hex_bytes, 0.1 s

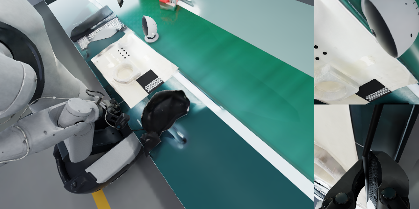R -300 589 294, 21 83 52, -68 50 -54, 3. L -204 421 840, 13 99 3, 99 -13 3, 121. Camera 625, -15 89 43, 99 16 0

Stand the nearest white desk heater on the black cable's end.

8058108387D3840802FFF80981880F7F181974E000
